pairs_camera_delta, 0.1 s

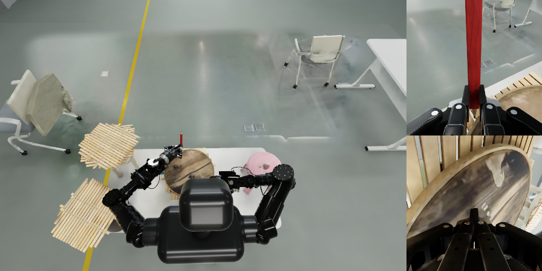R -30 274 1175, -70 15 70, -71 -26 -65, 0. L -145 69 1270, 49 -43 76, 86 38 -34, 13. Camera 1431, 2 -52 -85

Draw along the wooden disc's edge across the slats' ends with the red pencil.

R: position x=+3 y=+4 z=+3 rotation rx=-0.6 ry=+0.8 rz=-0.5 | L: position x=-25 y=+9 z=-4 rotation rx=-1.0 ry=-0.8 rz=-2.4 grip=-13
